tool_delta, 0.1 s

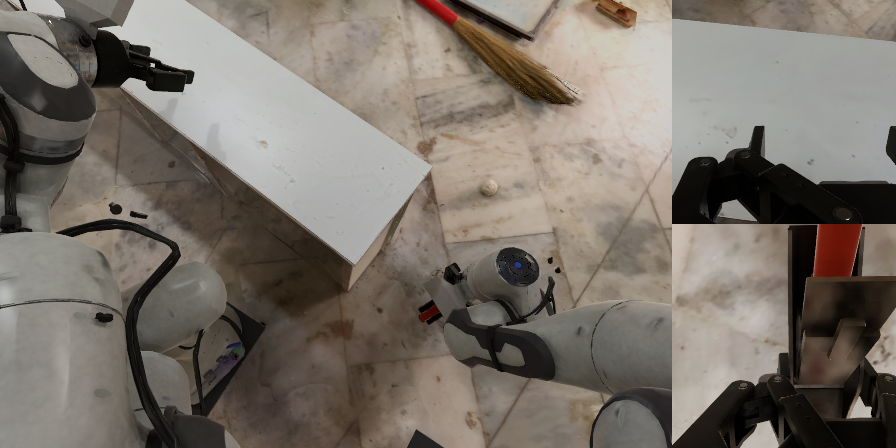R 297 962 131, 0 100 -2, -48 2 88, 48. L -275 524 454, 35 74 57, 85 0 -52, 88. Camera 1035, 0 95 32, 100 0 0

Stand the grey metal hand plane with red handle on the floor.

R515503537499500498460 L500500500500500500501
